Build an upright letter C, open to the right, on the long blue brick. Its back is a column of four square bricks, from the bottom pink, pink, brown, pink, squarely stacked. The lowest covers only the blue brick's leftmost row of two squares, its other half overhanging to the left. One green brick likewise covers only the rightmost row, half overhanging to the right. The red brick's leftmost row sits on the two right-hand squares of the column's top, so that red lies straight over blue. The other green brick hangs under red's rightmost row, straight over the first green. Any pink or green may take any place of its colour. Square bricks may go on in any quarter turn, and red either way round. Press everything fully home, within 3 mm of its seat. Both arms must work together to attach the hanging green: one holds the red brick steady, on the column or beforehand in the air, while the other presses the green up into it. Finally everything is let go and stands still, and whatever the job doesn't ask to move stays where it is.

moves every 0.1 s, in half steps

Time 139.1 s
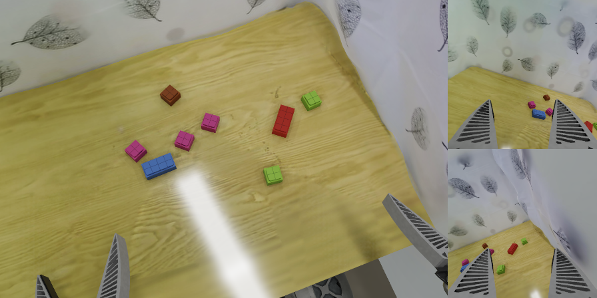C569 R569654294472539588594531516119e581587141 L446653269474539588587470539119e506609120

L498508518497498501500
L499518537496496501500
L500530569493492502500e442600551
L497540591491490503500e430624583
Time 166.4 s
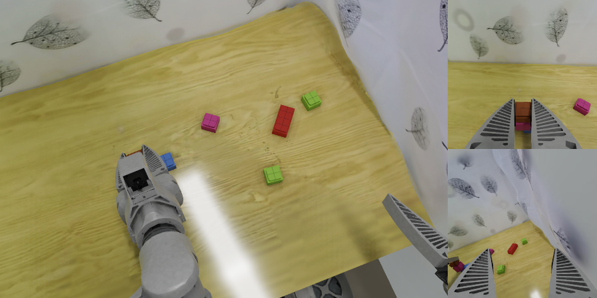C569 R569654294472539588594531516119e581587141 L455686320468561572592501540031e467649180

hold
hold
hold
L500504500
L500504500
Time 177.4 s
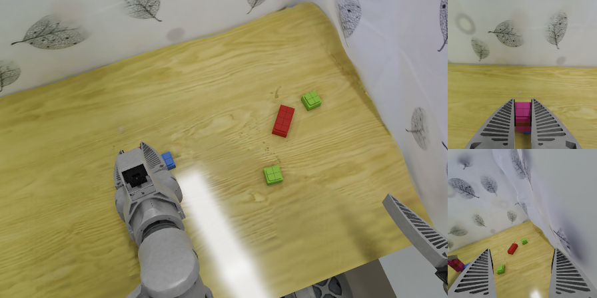C569 R569654294472539588594531516119e581587141 L455683321467561572591502541031e469650182

L501506498
L501504498
L501504498
L501504498
L501504498
L501504498
L501504498
L501504498
L501504498
L501504498498500499519
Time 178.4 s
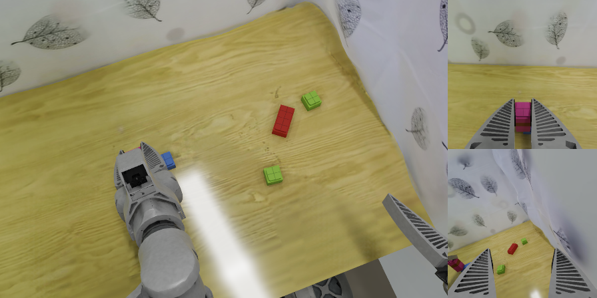C569 R569654294472539588594531516119e581587141 L455683321467561572591502541031e469650182

L501504498498500499519
L499504497498500499518
hold
hold
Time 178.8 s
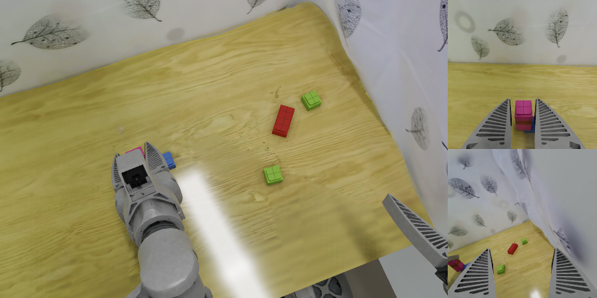C569 R569654294472539588594531516119e581587141 L455684320467562571591502541048e469650182

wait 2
L504478493
L507458485
L514446483
L518446483
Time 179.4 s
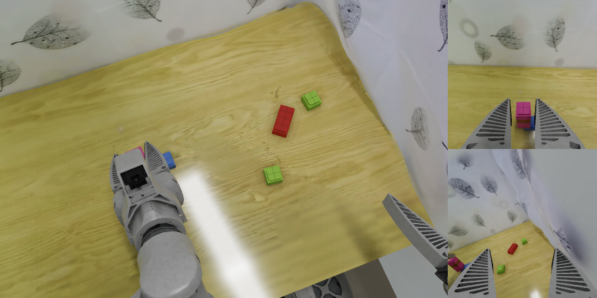C569 R569654294472539588594531516119e581587141 L456676317467562571591502541048e472650182

L544466486504502499500
L568486492504506499500
L574512492504506501500
L573520495503506503500e525498472
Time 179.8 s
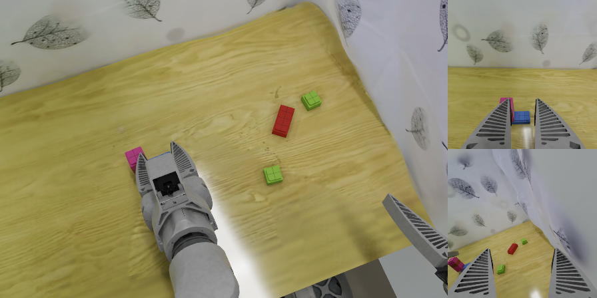C569 R569654294472539588594531516119e581587141 L469674316469560574593501537048e476650180

L592538495503506503500e531498468
L616546496504508499500
L625552497506510500500
L619552495505510504500
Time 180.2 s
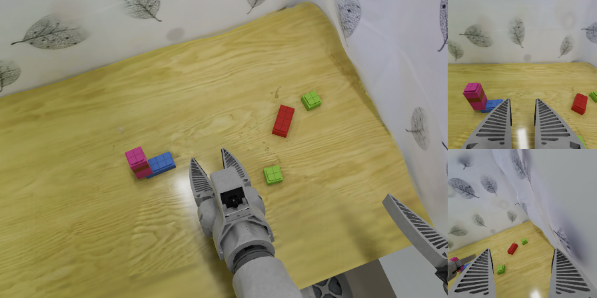C569 R569654294472539588594531516119e581587141 L493682316474557578595501531048e481650176

L616552496505510504500e537496488
Re500500500 L563530499e523498494
Re500500500 L524512497e497500503
L546516500502502501500
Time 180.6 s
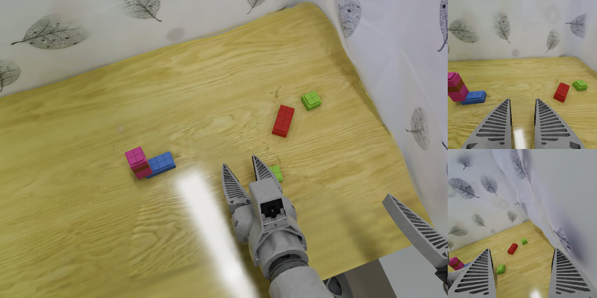C569 R569654294472539588594531516119e581587141 L506688316476555580596501528048e483650176

Re500500500 L546514502e495502515
L552520501504504501500
Re500500500 L526508504e490502513
Re500500500 L513506500e483502514
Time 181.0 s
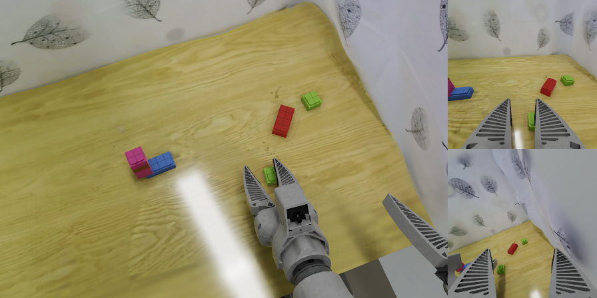C569 R569654294472539588594531516119e581587141 L514691316478554581597501526048e483650179

L527510502502502501500
L546516502502504501500
Re500500500 L529510501e498500512
L522504503504502501500
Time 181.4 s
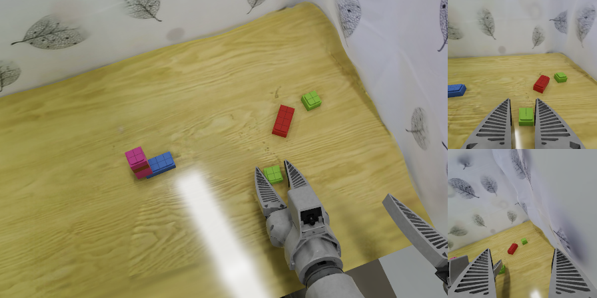C569 R569654294472539588594531516119e581587141 L521693316479553582597501524048e483650181

L514504502
L504502501
hold
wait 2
L497520510
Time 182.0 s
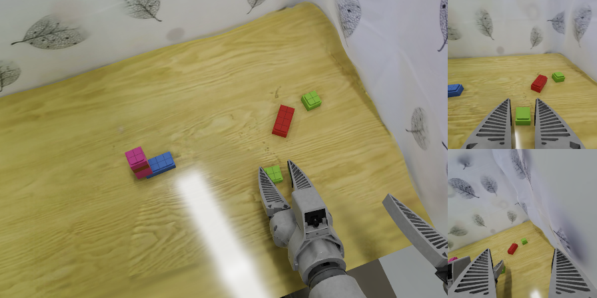C569 R569654294472539588594531516119e581587141 L522694316480552583597501523048e483650182

L493542521
L492544520
L497534516e510500507
L501518509e513500500
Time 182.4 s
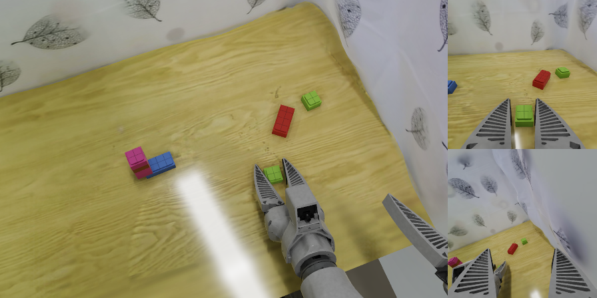C569 R569654294472539588594531516119e581587141 L520702320479552583597502523048e482650185

L504508501
L503502499498500499460
L501500498498500499460
L501500498500500500469
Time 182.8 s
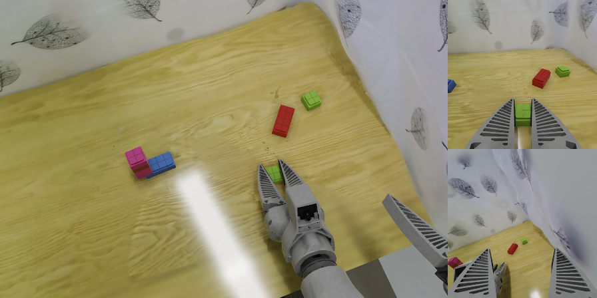C569 R569654294472539588594531516119e581587141 L521702320479552583597502523032e483650184

L503500499501500498469
L502500501500500500469
hold
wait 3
L499480497
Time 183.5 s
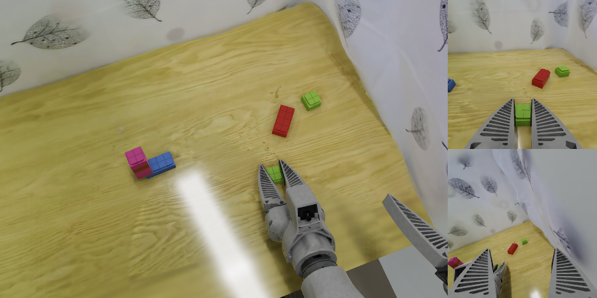C569 R569654294472539588594531516119e581587141 L521702320479552583597502523032e483650184

L499458496
L479454500501498498490
L457464503501496498490
L415478511500492500490
